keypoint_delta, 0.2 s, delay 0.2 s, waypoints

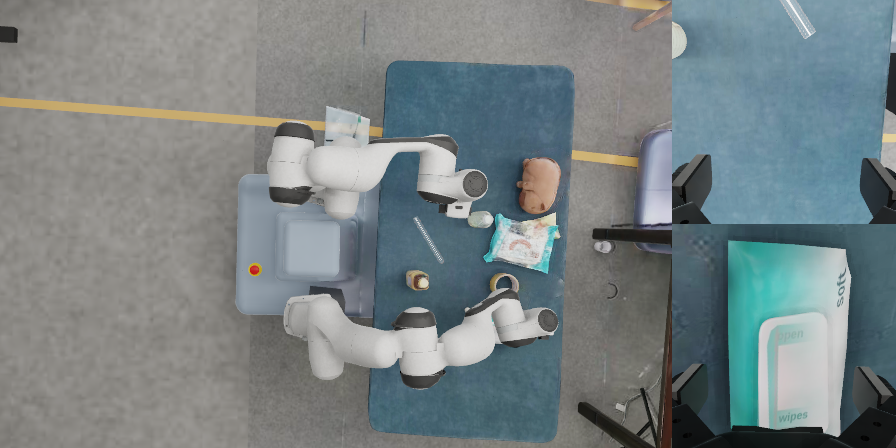R 681 1933 -379, -3 97 -25, -8 -25 -97, 85. L 399 1711 100, 0 100 1, -100 0 9, 85. Camera 2014, 3 100 0, 100 -3 0

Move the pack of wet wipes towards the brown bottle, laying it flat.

R499520493503499509501501499
